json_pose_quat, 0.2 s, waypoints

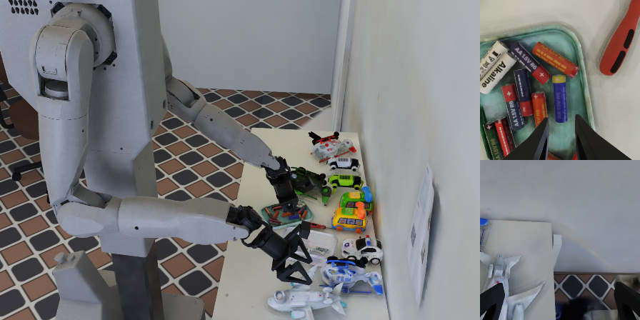R 599 -274 281, 80 -5 -59, 3 -99 13, 89. L 521 245 53, 29 13 -95, 33 -94 -3, 22. Base. Camera 593 -1277 1303, -14 81 -56, 99 17 0
{"right": {"position": [0.599, -0.274, 0.281], "rotation": [0.053, 0.892, 0.045, 0.447], "gripper": 0.089}, "left": {"position": [0.521, 0.245, 0.053], "rotation": [0.042, -0.973, -0.163, -0.155], "gripper": 0.022}, "base": [0.000, 0.000, 0.000]}

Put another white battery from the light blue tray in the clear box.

{"right": {"position": [0.598, -0.274, 0.281], "rotation": [0.053, 0.893, 0.045, 0.445], "gripper": 0.090}, "left": {"position": [0.518, 0.249, 0.059], "rotation": [0.035, -0.984, -0.099, -0.144], "gripper": 0.026}}
